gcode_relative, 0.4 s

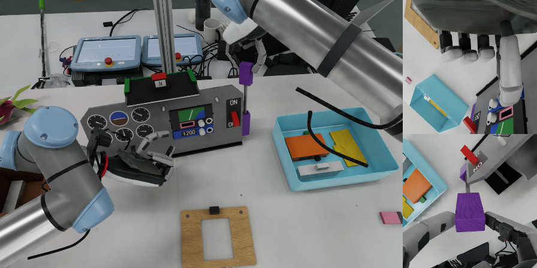R 772 -211 260, -15 -15 -98, 58 79 -21, 36, tips -7 79 237, -4 137 227, -24 81 150, -42 83 144, -64 89 139. L 611 25 125, 74 -65 -14, -39 -26 -88, 36, tips 5 85 232, 1 143 224, 19 91 151, 38 92 152, 53 88 141. Camera 216 -44 794, 53 -4 -85, -6 -100 1

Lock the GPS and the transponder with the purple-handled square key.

T1 G91 G1 X-5.8 Y-0.8 Z-16.2 A0.0 B0.0 C0.0 S0.0
T2 G91 G1 X0.0 Y0.0 Z0.0 A0.0 B0.0 C0.0 S45.1
